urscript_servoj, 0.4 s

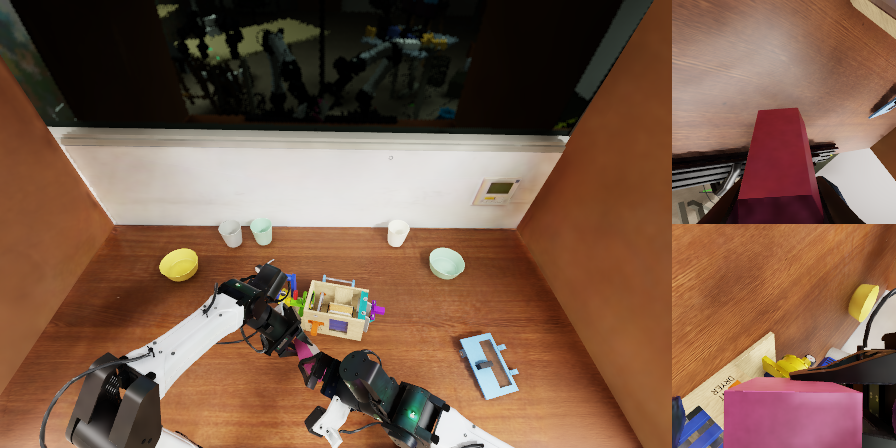R joints 56 45 31 -23 0 -105, 159 -15 180, 45 66 -61, 13 62 77, 93. L joints -27 90 67 -56 38 -62, 228 19 157, -16 -63 -76, 57 -69 45, 29. Camera -57 -32 886, 69 -3 -73, -1 -100 3
servoj([0.9693, 0.7882, 0.5484, -0.4091, 0.0052, -1.8320]) # right
rq_move(4) # right
servoj([-0.4686, 1.5638, 1.1625, -0.9733, 0.6703, -1.0765]) # left
rq_move(177) # left

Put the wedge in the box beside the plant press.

servoj([0.9826, 0.8175, 0.5396, -0.3599, 0.0467, -1.8166]) # right
rq_move(1) # right
rq_move(207) # left
